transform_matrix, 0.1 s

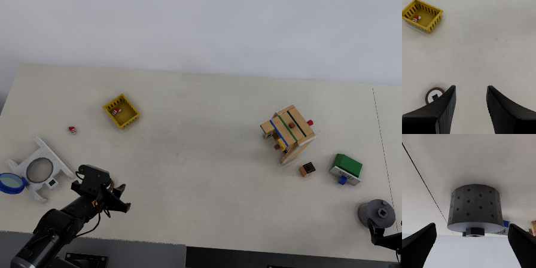R 186 -599 69, 70 3 -72, -5 100 -1, 95. L 235 215 161, 58 -20 -79, -33 -95 0, 39. Camera 71 -36 966, 39 2 -92, 6 -100 0
right matrix: -0.715 -0.050 0.698 0.186 -0.043 0.999 0.028 -0.599 -0.698 -0.010 -0.716 0.069; gripper: 0.095
left matrix: 0.747 -0.325 0.580 0.235 -0.255 -0.946 -0.202 0.215 0.614 0.003 -0.789 0.161; gripper: 0.039

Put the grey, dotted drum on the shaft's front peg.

right matrix: -0.710 -0.050 0.702 0.189 -0.037 0.999 0.033 -0.597 -0.703 -0.002 -0.711 0.070; gripper: 0.096
left matrix: 0.747 -0.326 0.579 0.235 -0.256 -0.945 -0.201 0.215 0.613 0.002 -0.790 0.161; gripper: 0.038
